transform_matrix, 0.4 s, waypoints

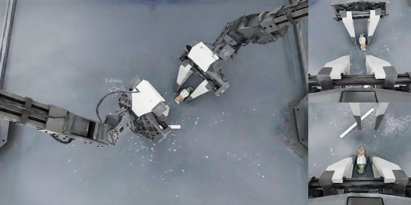R 101 -90 13, -55 59 -60, 73 68 0, 36. L 55 -19 50, 53 -59 -61, -76 -65 -3, 28. Camera -169 -9 788, 29 1 -96, 0 -100 -1
right matrix: -0.403 0.735 -0.546 0.101 0.440 0.678 0.589 -0.090 0.803 -0.003 -0.596 0.013; gripper: 0.036
left matrix: 0.376 -0.760 0.530 0.055 -0.479 -0.649 -0.591 -0.019 0.794 -0.032 -0.608 0.050; gripper: 0.028

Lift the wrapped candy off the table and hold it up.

right matrix: -0.388 0.747 -0.540 0.100 0.451 0.664 0.596 -0.091 0.804 -0.012 -0.594 0.013; gripper: 0.030
left matrix: 0.369 -0.770 0.520 0.052 -0.461 -0.638 -0.617 -0.025 0.807 -0.012 -0.591 0.064
